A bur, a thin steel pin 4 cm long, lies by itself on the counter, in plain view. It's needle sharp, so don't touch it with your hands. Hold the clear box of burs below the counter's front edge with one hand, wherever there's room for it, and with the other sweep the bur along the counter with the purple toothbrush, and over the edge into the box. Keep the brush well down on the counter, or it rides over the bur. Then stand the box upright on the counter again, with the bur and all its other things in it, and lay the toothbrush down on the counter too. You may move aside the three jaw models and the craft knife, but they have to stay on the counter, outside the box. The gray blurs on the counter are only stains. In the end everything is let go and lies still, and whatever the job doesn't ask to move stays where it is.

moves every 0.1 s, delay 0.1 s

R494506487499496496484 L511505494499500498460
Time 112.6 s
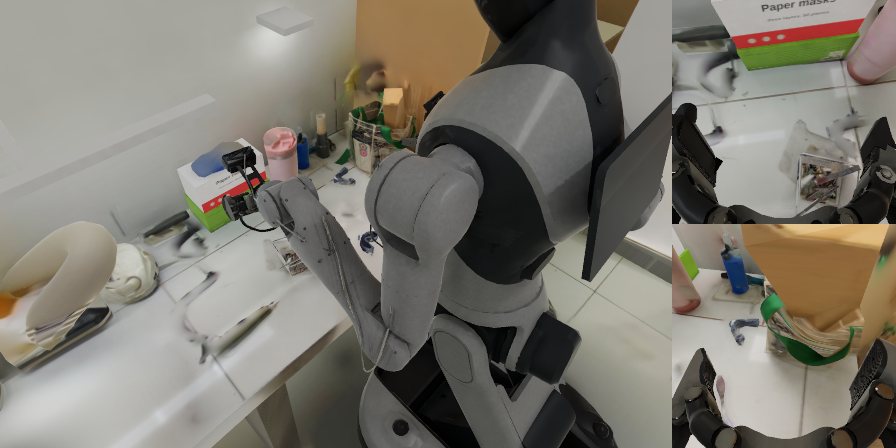C547 R552671502425524561562497578121e656652407 L445672434452559566582502557121e525665338

R489512474497493492484 L522510488497501496460
R486514467496491491490 L527512485496501495460
R485514467496491492500 L527512485497501496460
R485514467497491492500 L528512485497501496471
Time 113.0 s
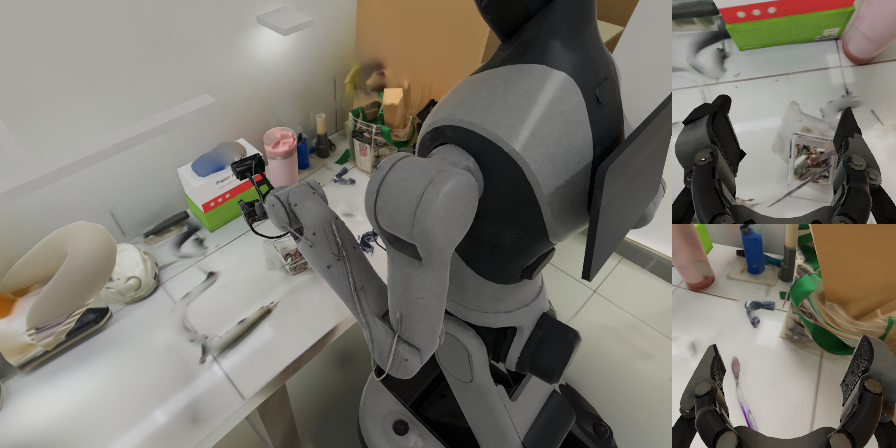C547 R547677491422536552553494584106e658651408 L453676428456564563582500557065e530664334

R486514467497491491500 L528513485497501495485
R485513467497490491500 L527512485497501495500
R484512467497490492500 L528512485497500495500
R485512468497491492500 L528512485497500495500
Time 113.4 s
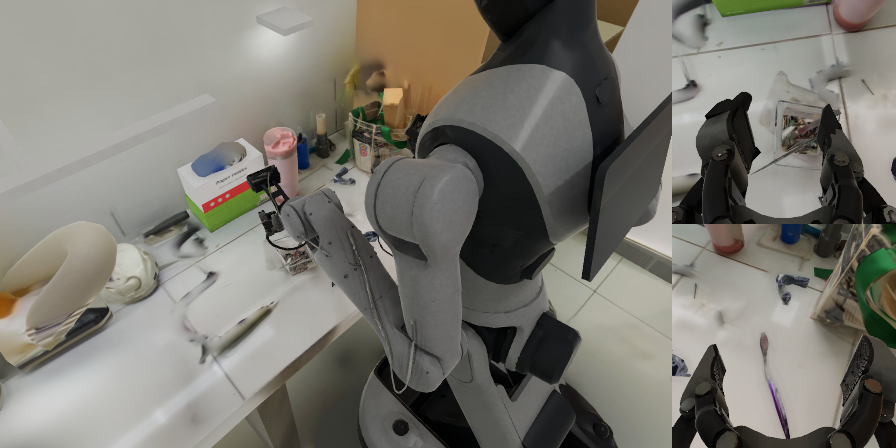C547 R542683478422548539541492591106e658652410 L464681422461569561583498556051e538662327

R485512468496491492500 L528513485496501495500
R484511468496491492500 L528513485496501496500
R484511469497491492500 L528512485497501496500
R484512468497491492500 L528513485497501495500
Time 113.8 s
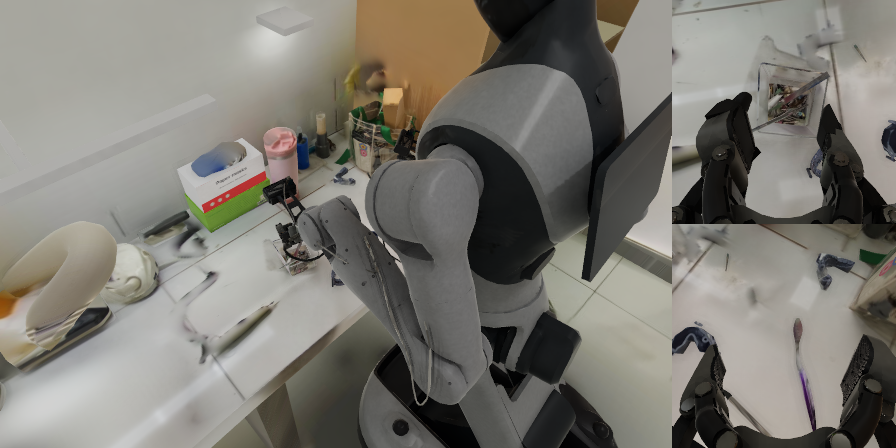C547 R536689465425560527528493596106e654656413 L475686415466574558583496555051e545657321

R485513468497491492500 L527514486496501495500
R485512468497491492500 L526514487497501495500
R484512468497491492500 L526516488497501495500
R483512468496491492500 L527518488497500495500
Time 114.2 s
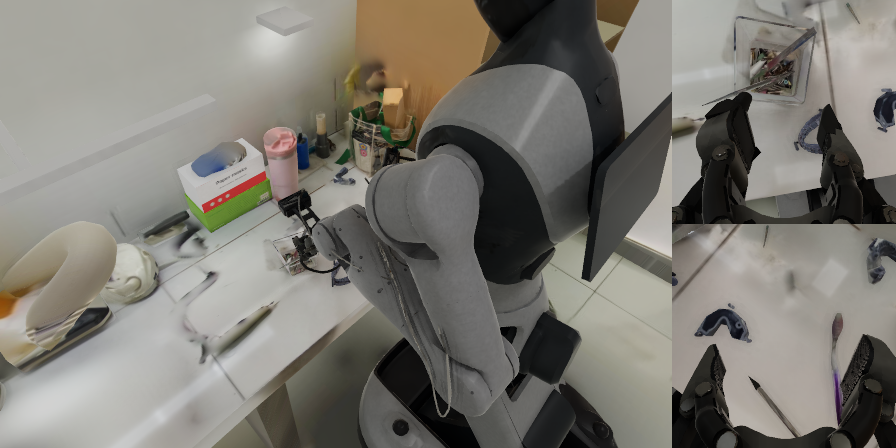C547 R531695452431571515515494599106e648660415 L484691410471579554584493554051e552652315

R485511471496492492500 L525516489497500496500
R489506482498495496500 L517511493498501497500
R490504485499496497500 L512509495498501498500
R493507484499496496500 L512509496499500498500
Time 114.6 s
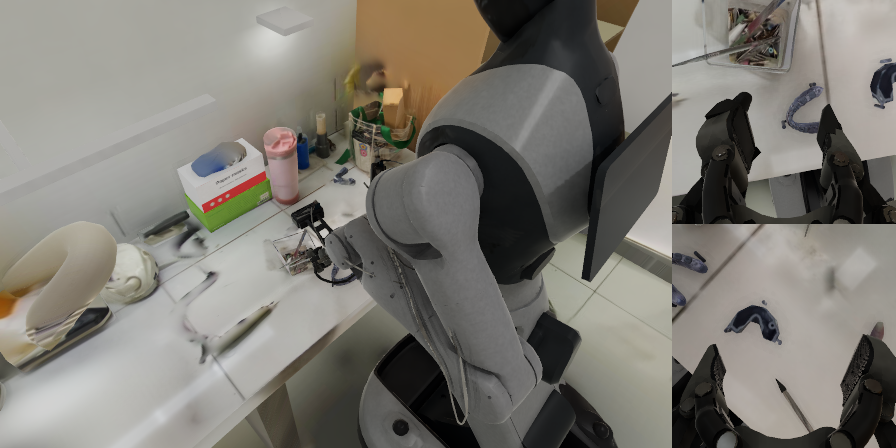C547 R527698444436577507506497600106e640664415 L491696406475582552584492554051e556647312

R492505484498496497500 L513510495499500497500
R494505488498496497500 L511508495
R494503490499497497500 L508506497499500498500
R495502492499498498500 L507506497
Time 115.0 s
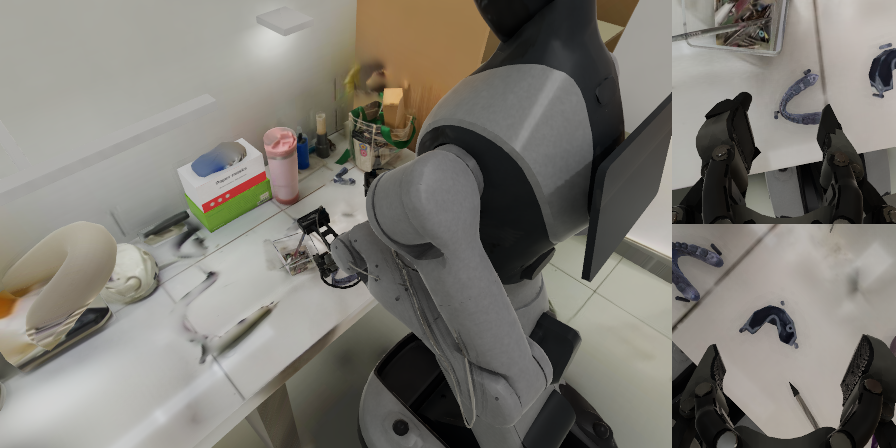C547 R524701439440580502501499600106e636665415 L495699405477583550584490554051e558645310

R496502492499498499500 L506505498499500499500
R497503493499498498500 L506505498
R497503493 L505504498499501499500
R496502493499498499500 L505504498
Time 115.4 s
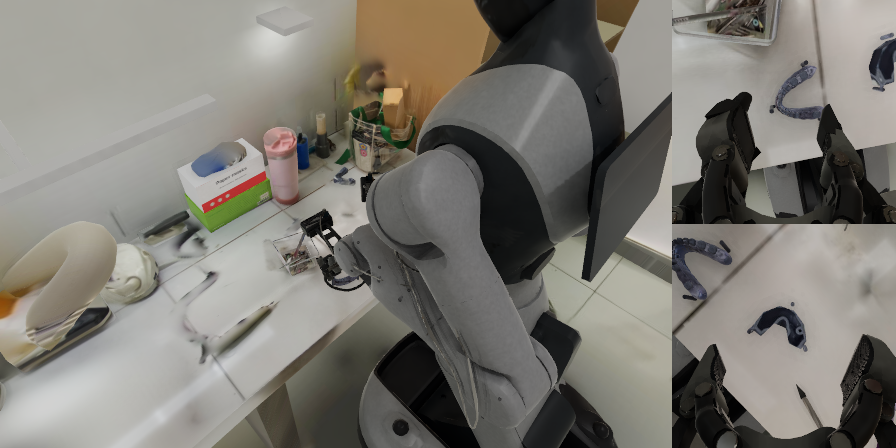C547 R523702436442581499499500600106e634666415 L497701404478584550584490554051e559644309

R497501495 L504503499
R498500498 L503502500
hold
hold
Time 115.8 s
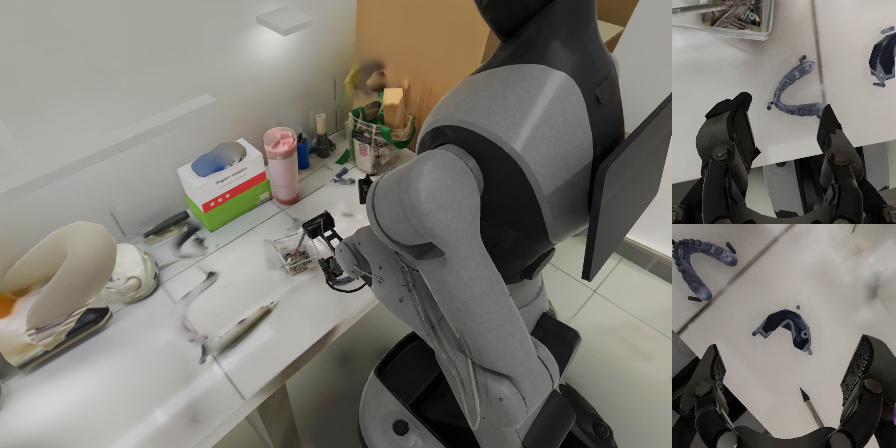C547 R523702435442582498498500600106e633666415 L498702403478584549584490554051e558645311

hold
R500515498499503498492 L498511500495496495500
R501527497499505497492 L496520500492493491500
R503525496499504497495 L495515505495494493500
R502520497499502498500 L495515504497496495500
R501518498 L496517502497497496500
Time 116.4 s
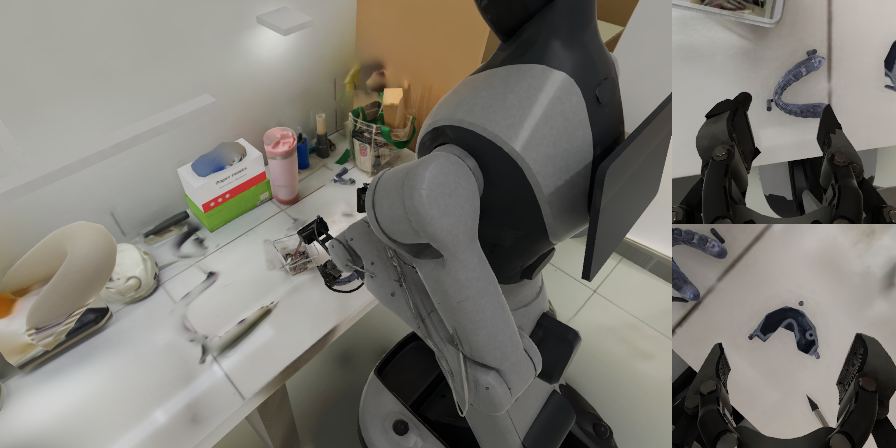C547 R523711434445583500503502600098e633666414 L497709404484590540578487561051e557650317

R502517499500502499500 L496517502497497497500
R503512501 L497511502498498498500
R502510500 L498509501
R501509501 L499508501
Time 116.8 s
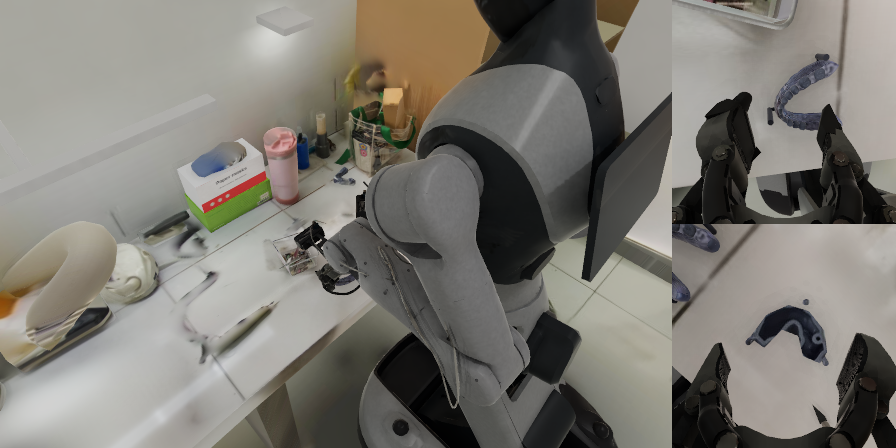C547 R523716434445583501504502600098e633666414 L496714404486592537577487563051e555653320

R502509501 L499508501
R501507501 L499507501
R501507501 L499507501
R501507502 L499507501
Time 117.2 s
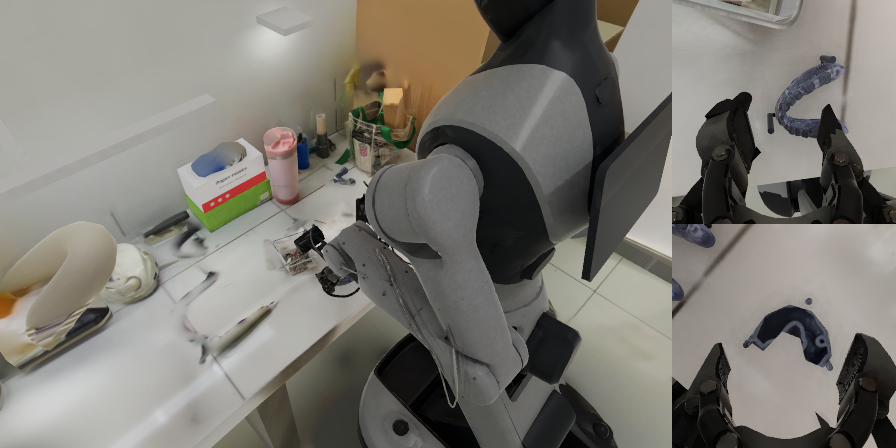C547 R523718434445584501504502600098e634666414 L496717404486592537576486563051e555653320

R501506502 L499506501
R501504502 L499503501
R501501502
R501500502
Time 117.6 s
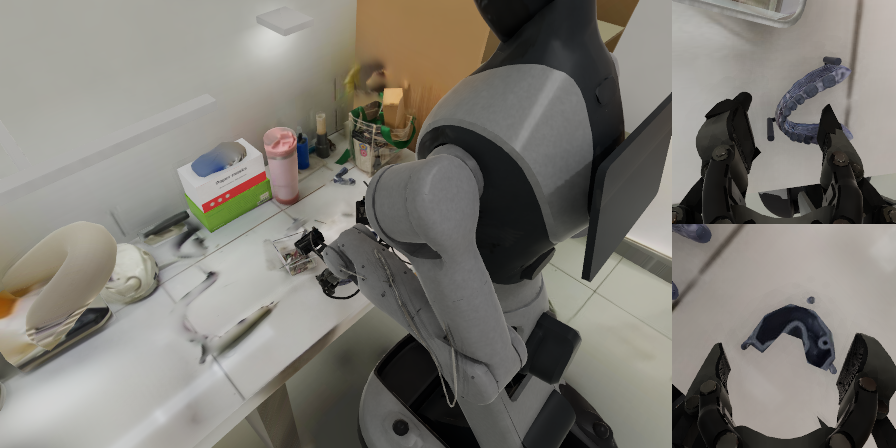C547 R523720434445584501504502600098e634666414 L496719405486592537576486563051e555654321

R500500502
R500501502
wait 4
R500500500500500500460 L500500500500500500460
R500500500500500500460 L500500500500500500460
R500500500500500500460 L500500500500500500461
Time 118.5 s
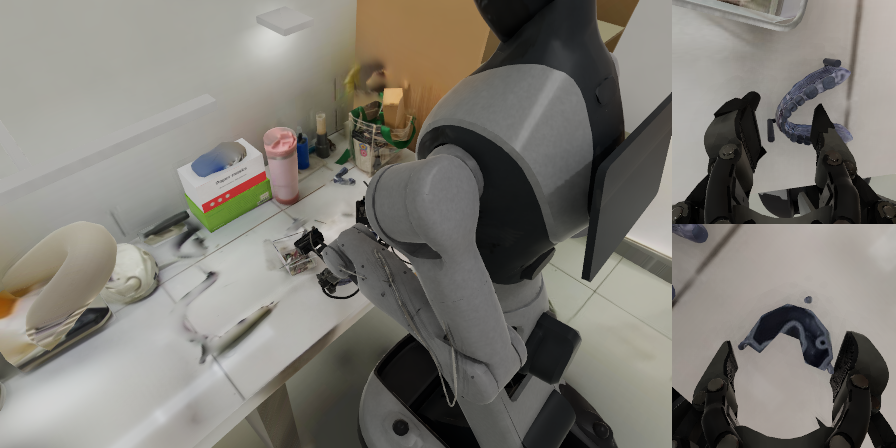C547 R523720434445584501504502600070e634666414 L496719405486592537576486563020e555654321

R500500500500500500460 L500500500500500500479
R500500500500500500460 L500500500500500500481
R500500500500500500460 L500500500500500500481
L500500500500500500481
